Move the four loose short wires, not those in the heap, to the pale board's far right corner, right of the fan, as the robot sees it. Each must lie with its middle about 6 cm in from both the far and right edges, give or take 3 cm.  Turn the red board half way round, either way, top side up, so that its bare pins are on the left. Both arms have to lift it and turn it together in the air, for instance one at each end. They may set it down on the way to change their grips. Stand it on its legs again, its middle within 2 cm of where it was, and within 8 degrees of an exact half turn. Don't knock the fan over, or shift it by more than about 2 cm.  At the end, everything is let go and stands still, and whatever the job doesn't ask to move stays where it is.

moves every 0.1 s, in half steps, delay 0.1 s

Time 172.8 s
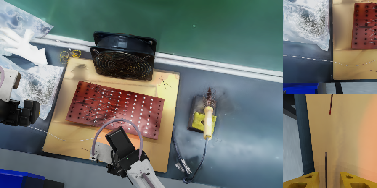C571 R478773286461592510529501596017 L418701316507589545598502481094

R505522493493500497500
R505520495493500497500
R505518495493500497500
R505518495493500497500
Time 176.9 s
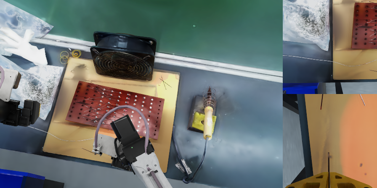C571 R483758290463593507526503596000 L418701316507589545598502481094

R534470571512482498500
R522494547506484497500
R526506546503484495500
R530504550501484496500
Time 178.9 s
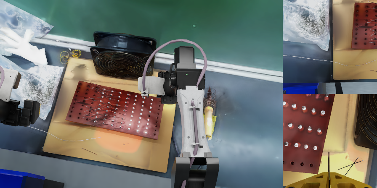C571 R517744339462591518500480598000 L418701316507589545598502481094

R543548562504482499500
R533548543500486498500
R516566538500486498500
R501580540502486498500
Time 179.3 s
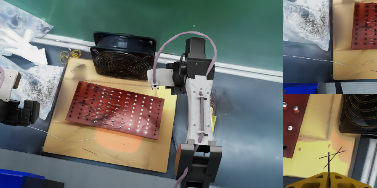C571 R524747349462590520494476597000 L418701316507589545598502481094

R495594543502486498500
R495584531498490498500
R490578516496492499500
R487570510496494501500
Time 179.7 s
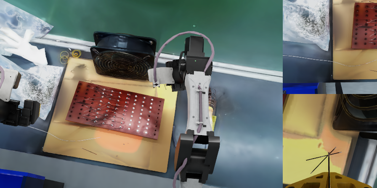C571 R524756355462590521488473595000 L418701316507589545598502481094

R487574504494496501500
R485584492488498500500
R483590484484498501500
R485586482484498501500
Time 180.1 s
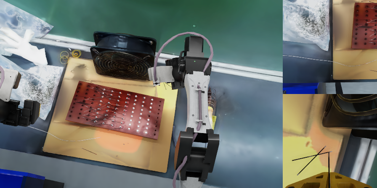C571 R524758358462589525487468594000 L418701316507589545598502481094

R485580482484498501500
R483578483484498501500
R483578483486498500500
R481580483486498500500
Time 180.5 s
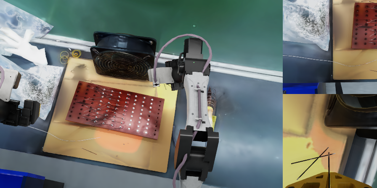C571 R524762359462589525487468594000 L418701316507589545598502481094

R483574481484498501500
R483566481484498501500
R483564481484498501500
R481560481484498501500
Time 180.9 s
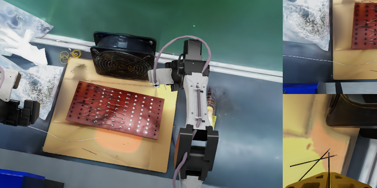C571 R524764359462589525487468594000 L418701316507589545598502481094

R483558481486498500500
R483550483488498500500
R490530487492498499500
R495510497
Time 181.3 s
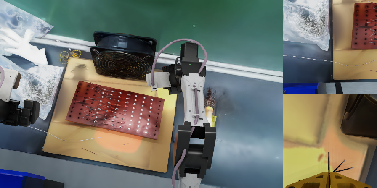C571 R522770357461590520486473595000 L418701316507589545598502481094

hold
hold
hold
R502500500500502500514
R502500502500502500511
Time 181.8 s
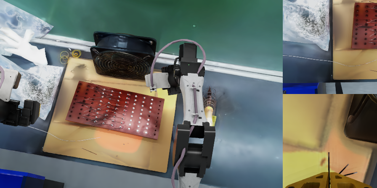C571 R522771356461590519486474595002 L418701316507589545598502481094

R502500500500502500507
hold
hold
hold
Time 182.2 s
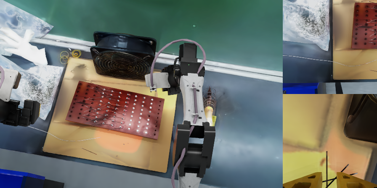C571 R522771356461590519487474596012 L418701316507589545598502481094

R504470497
R505442495500502500500
R511402482500506500500
R517364481506510501500
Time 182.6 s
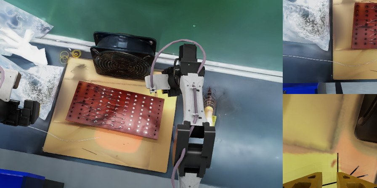C571 R522771353461591513487480597012 L418701316507589545598502481094

R513358466510514500500
R506362461516516501500
R502390447511518502500
R486432439503518504500
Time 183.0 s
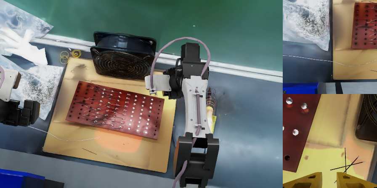C571 R522756345461591514492481598012 L418701316507589545598502481094

R471458434498518502500
R461464433496518503500
R445462438498516502507
R438462443501518504507
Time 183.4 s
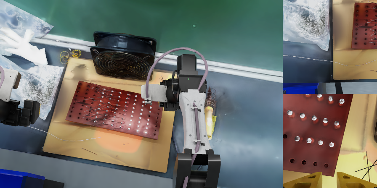C571 R517752333462591514500485599013 L418701316507589545598502481094

R438468445500518502500
R436474446498518502500
R435478450498518502500
R433478452498518502500
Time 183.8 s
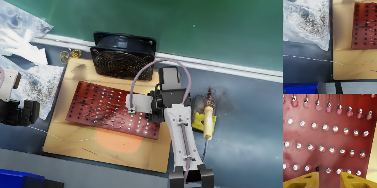C571 R506752324462592514507488599018 L418701316507589545598502481094

R432480454498520502500
R432480456498520502500
R432480458499520504500
R433482460499520504500
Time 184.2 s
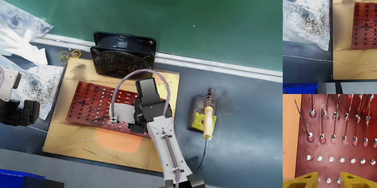C571 R493753315463592513512492599018 L418701316507589545598502481094

R433484460499520504500
R433484460498520502500
R433488460498520502500
R433488460499520504500
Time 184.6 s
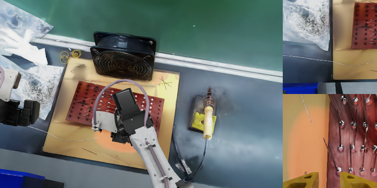C571 R481754308464593512519495598018 L418701316507589545598502481094

R435490460499520504500
R437494460497522505500
R439498461497522505500
R446502466497522505500
